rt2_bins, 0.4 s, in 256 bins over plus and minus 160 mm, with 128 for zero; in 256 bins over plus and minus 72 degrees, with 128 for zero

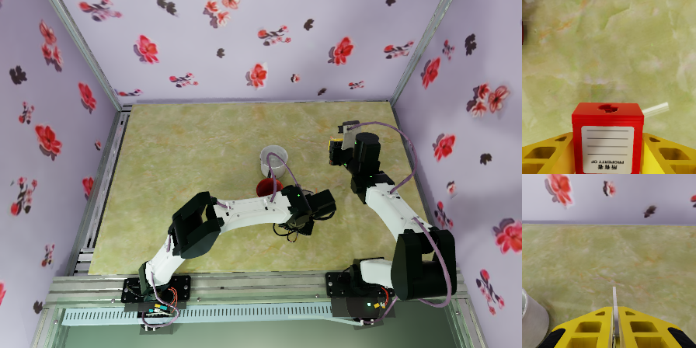R 395 -252 184, 88 20 -43, 18 -98 -10, 3. L 178 -121 55, 23 -9 -97, -32 -95 1, 38. Camera -162 -8 947, 51 -1 -86, -2 -100 0

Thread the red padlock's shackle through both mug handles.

0 128 128 128 128 128 128 255 172 166 164 126 97 95 255
